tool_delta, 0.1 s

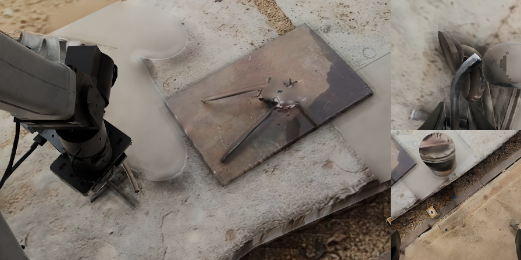R 316 306 224, 9 90 43, 98 -1 -19, 98. L -236 681 304, -17 98 7, 59 4 81, 21. Camera 701, -11 87 48, 99 13 0

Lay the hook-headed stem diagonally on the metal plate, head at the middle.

L504498500502502500499
